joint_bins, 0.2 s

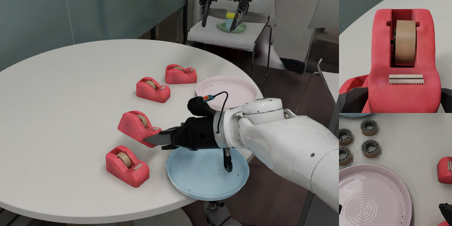R joints -75 -17 76 -98 25 14 81, 365 -251 201, 5 66 -75, 100 -9 0, 72. L joints 90 -48 -37 -111 -25 18 50, 429 133 65, 94 0 -35, -15 -91 -39, 50. Camera 192 712 562, 26 -78 -57, -95 -32 0

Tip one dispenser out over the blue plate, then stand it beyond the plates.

128 128 128 128 128 128 128 255 138 160 135 118 146 107 119 29
